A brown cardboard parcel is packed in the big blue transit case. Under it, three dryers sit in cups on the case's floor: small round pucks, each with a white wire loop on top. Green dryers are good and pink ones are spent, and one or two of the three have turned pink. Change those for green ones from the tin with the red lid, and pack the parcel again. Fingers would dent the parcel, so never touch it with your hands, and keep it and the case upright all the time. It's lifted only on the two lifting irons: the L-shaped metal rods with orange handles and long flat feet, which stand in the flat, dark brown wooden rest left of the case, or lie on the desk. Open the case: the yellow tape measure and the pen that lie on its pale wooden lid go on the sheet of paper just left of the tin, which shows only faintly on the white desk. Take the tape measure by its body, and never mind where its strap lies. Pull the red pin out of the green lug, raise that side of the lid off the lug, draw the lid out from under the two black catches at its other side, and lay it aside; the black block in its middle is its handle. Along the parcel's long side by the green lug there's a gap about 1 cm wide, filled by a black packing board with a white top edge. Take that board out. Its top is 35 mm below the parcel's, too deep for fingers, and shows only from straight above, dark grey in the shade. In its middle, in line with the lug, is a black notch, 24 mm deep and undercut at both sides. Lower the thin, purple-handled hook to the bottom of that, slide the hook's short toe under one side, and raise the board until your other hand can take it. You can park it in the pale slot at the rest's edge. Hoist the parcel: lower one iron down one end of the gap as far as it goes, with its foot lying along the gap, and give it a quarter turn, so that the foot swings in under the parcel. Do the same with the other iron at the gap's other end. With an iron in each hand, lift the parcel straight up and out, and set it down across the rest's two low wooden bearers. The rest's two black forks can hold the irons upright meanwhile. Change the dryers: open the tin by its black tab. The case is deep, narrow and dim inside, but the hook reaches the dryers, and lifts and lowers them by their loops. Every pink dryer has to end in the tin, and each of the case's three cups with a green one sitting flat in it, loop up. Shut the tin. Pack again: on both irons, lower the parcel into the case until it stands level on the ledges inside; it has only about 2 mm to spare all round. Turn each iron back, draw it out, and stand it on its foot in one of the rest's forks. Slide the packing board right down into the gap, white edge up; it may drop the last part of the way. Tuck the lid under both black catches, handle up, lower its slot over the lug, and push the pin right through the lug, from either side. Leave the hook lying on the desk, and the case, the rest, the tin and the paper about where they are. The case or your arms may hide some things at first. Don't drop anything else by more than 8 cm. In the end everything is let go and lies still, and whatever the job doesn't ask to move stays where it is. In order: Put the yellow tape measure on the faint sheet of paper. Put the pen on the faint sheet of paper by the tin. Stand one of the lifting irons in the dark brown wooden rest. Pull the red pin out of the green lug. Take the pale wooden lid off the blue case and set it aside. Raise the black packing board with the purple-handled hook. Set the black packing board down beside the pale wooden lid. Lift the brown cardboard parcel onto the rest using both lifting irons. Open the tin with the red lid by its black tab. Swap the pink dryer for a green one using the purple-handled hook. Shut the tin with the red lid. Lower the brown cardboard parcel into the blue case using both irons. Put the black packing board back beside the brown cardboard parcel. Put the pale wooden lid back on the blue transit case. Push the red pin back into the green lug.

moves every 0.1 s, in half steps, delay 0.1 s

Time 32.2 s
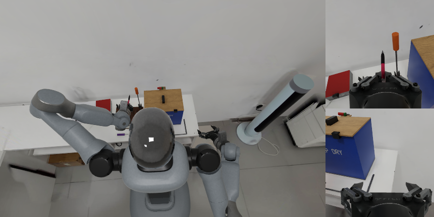C560 R573780379473560575595505531102e576736235 L437764418494566575599514496009e376652346

L452516505
L453516507500496500491
L443522507499496498491
L426528507497494497491
L451516507
